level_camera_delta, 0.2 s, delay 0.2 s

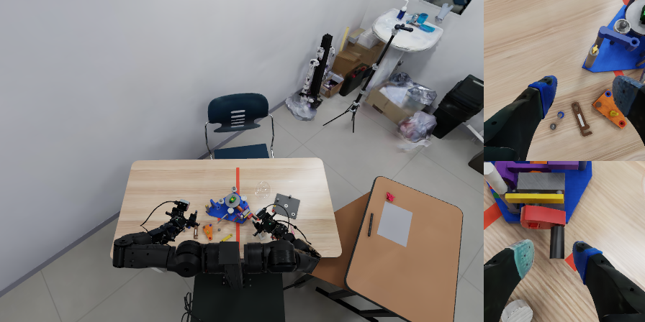R 64 1313 451, -55 64 54, 70 0 71, 33. L -253 1154 438, 27 64 72, 94 0 -34, 50. Camera 1359, -1 85 53, 100 1 0

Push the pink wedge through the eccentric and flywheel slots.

R549469466487515496501 L500500500500500500501
